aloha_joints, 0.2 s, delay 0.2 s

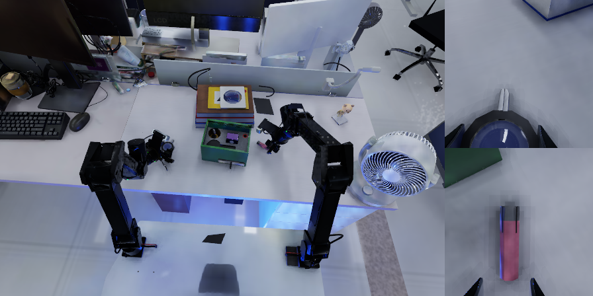R joints 8 117 89 -46 -15 -46, 436 -189 43, 18 28 -94, 84 -55 0, 33. L joints 6 109 35 42 28 19, 419 260 10, 77 -40 -50, -46 -89 -1, 51. Camera -137 9 932, 52 1 -85, 5 -100 2
[0.105, 1.903, 0.608, 0.733, 0.490, 0.332, 0.59, 0.146, 2.045, 1.556, -0.795, -0.259, -0.794, 0.37]

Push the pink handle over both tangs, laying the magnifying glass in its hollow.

[0.105, 1.903, 0.608, 0.733, 0.490, 0.332, 0.49, 0.150, 2.060, 1.546, -0.768, -0.263, -0.791, 0.37]
